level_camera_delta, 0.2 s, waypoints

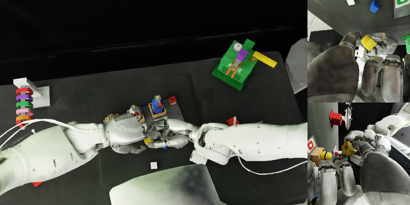R -16 868 174, -89 15 -42, 25 -62 -74, 19, tips -49 -81 197, -47 -108 197, -27 -76 100, -7 -79 93, 14 -82 85. L -18 865 173, 47 88 1, 70 -38 61, 36, tips -48 72 196, -46 118 197, -26 77 98, -6 78 94, 16 80 88. Camera 1028, 0 94 33, 100 0 0

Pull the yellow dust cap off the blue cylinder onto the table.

R499499500500500500481t500500500i500500500l500500500 L500500500500500500502m500500500
